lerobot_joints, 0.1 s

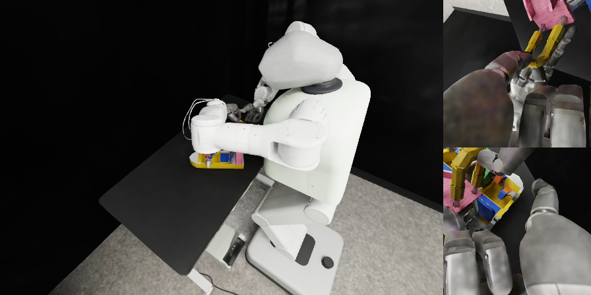R joints 130 -38 -84 107 73 8 -8, 387 -172 165, 41 89 -18, 36 2 93, 92, tips -62 -46 199, -62 -158 197, -24 -79 96, -4 -83 91, 16 -88 80. L joints 96 -16 -21 78 -83 7 21, 359 -133 205, -41 -29 -86, 57 -82 1, 8, tips -39 86 192, -40 101 192, -25 76 100, -5 79 94, 14 83 85. Camera -22 656 935, 36 -57 -74, -84 -54 0
{"right_j1.pos": 129.6, "right_j2.pos": -37.6, "right_j3.pos": -84.4, "right_j4.pos": 107.0, "right_j5.pos": 73.3, "right_j6.pos": 7.5, "right_j7.pos": -8.3, "right_grip.pos": 97, "right_thumb_x.pos": -61.8, "right_thumb_y.pos": -45.9, "right_thumb_z.pos": 198.7, "right_index_x.pos": -62.2, "right_index_y.pos": -157.9, "right_index_z.pos": 197.0, "right_middle_x.pos": -23.9, "right_middle_y.pos": -78.6, "right_middle_z.pos": 96.1, "right_ring_x.pos": -4.4, "right_ring_y.pos": -82.7, "right_ring_z.pos": 90.5, "right_little_x.pos": 16.4, "right_little_y.pos": -88.1, "right_little_z.pos": 79.7, "left_j1.pos": 95.8, "left_j2.pos": -15.9, "left_j3.pos": -21.0, "left_j4.pos": 78.5, "left_j5.pos": -83.0, "left_j6.pos": 6.6, "left_j7.pos": 21.0, "left_grip.pos": 9, "left_thumb_x.pos": -39.3, "left_thumb_y.pos": 85.6, "left_thumb_z.pos": 192.0, "left_index_x.pos": -40.3, "left_index_y.pos": 100.9, "left_index_z.pos": 191.9, "left_middle_x.pos": -24.9, "left_middle_y.pos": 76.5, "left_middle_z.pos": 99.5, "left_ring_x.pos": -4.7, "left_ring_y.pos": 78.7, "left_ring_z.pos": 94.2, "left_little_x.pos": 14.1, "left_little_y.pos": 82.5, "left_little_z.pos": 84.6}

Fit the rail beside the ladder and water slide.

{"right_j1.pos": 129.6, "right_j2.pos": -37.6, "right_j3.pos": -84.4, "right_j4.pos": 107.0, "right_j5.pos": 73.3, "right_j6.pos": 7.5, "right_j7.pos": -8.3, "right_grip.pos": 100, "right_thumb_x.pos": -61.7, "right_thumb_y.pos": -46.3, "right_thumb_z.pos": 198.7, "right_index_x.pos": -61.9, "right_index_y.pos": -157.3, "right_index_z.pos": 197.2, "right_middle_x.pos": -23.9, "right_middle_y.pos": -78.6, "right_middle_z.pos": 96.1, "right_ring_x.pos": -4.3, "right_ring_y.pos": -82.5, "right_ring_z.pos": 90.7, "right_little_x.pos": 16.3, "right_little_y.pos": -88.2, "right_little_z.pos": 79.6, "left_j1.pos": 95.4, "left_j2.pos": -15.7, "left_j3.pos": -21.3, "left_j4.pos": 78.0, "left_j5.pos": -83.3, "left_j6.pos": 6.3, "left_j7.pos": 21.2, "left_grip.pos": 0, "left_thumb_x.pos": -39.4, "left_thumb_y.pos": 85.3, "left_thumb_z.pos": 192.1, "left_index_x.pos": -40.2, "left_index_y.pos": 100.9, "left_index_z.pos": 191.8, "left_middle_x.pos": -24.9, "left_middle_y.pos": 76.5, "left_middle_z.pos": 99.5, "left_ring_x.pos": -4.8, "left_ring_y.pos": 78.7, "left_ring_z.pos": 94.1, "left_little_x.pos": 14.1, "left_little_y.pos": 82.5, "left_little_z.pos": 84.6}
